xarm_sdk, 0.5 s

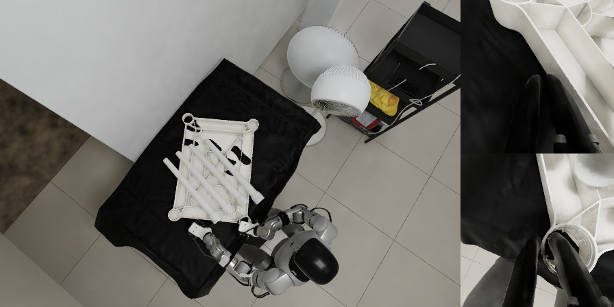R 228 90 35, 53 34 -78, 54 -84 -1, 9. L 400 241 18, 75 0 -66, 18 -96 20, 0. Camera 279 118 1455, 18 -16 -97, -68 -73 0
right.set_servo_cartesian([228.4, 89.7, 34.5, -179.4, -39.0, 32.0])
right.set_gripper_position(107)
left.set_servo_cartesian([399.7, 240.9, 18.5, 163.4, -46.3, 22.7])
left.set_gripper_position(0)

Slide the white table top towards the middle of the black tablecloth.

right.set_servo_cartesian([228.4, 88.1, 47.6, -179.8, -40.3, 33.8])
right.set_gripper_position(360)
left.set_servo_cartesian([384.5, 255.1, 30.3, 165.0, -46.0, 19.9])
